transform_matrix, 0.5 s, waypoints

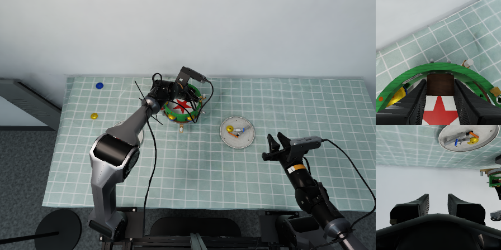R 283 -245 173, 90 17 -40, -19 98 0, 29. L 495 59 113, 48 -31 -82, -53 -85 1, 33. Camera 36 50 851, 39 1 -92, 2 -100 0
right matrix: -0.393 -0.186 0.900 0.283 -0.074 0.982 0.171 -0.245 -0.916 0.000 -0.400 0.173; gripper: 0.029
left matrix: 0.701 -0.526 0.482 0.495 -0.424 -0.850 -0.311 0.059 0.573 0.014 -0.819 0.113; gripper: 0.033

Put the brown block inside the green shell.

right matrix: -0.393 -0.186 0.901 0.283 -0.075 0.982 0.171 -0.245 -0.917 0.000 -0.400 0.173; gripper: 0.030
left matrix: 0.696 -0.529 0.485 0.498 -0.427 -0.849 -0.311 0.056 0.576 0.009 -0.817 0.113; gripper: 0.000
